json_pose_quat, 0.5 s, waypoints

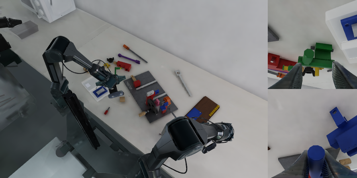R 261 -319 97, 2 53 -85, -92 34 19, 17. L 243 177 83, 39 48 -79, -83 56 -8, 41. Camera -153 -356 907, 44 39 -81, 67 -75 0
{"right": {"position": [0.261, -0.319, 0.097], "rotation": [0.158, -0.528, 0.804, 0.223], "gripper": 0.017}, "left": {"position": [0.243, 0.177, 0.083], "rotation": [0.304, -0.455, 0.828, 0.122], "gripper": 0.041}}

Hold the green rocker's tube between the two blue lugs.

{"right": {"rotation": [0.158, -0.527, 0.805, 0.223], "gripper": 0.000}, "left": {"position": [0.253, 0.173, 0.083], "rotation": [0.354, -0.361, 0.852, 0.139], "gripper": 0.042}}
